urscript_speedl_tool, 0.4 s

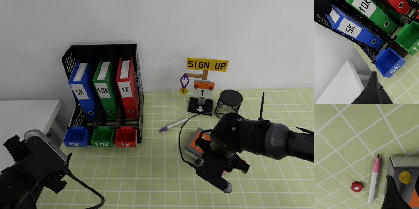R 158 523 228, 12 98 14, -81 2 59, 32. L -263 381 211, 1 54 84, 59 68 -44, 59. Camera 591, -3 74 67, 100 5 0

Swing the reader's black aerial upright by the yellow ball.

speedl(in_tool([0.000, -0.001, 0.013, 0.00, 0.00, 0.00]), a=5) # right
rq_move(174) # right
speedl(in_tool([0.000, 0.000, 0.000, 0.00, 0.00, 0.00]), a=5) # left
rq_move(104) # left
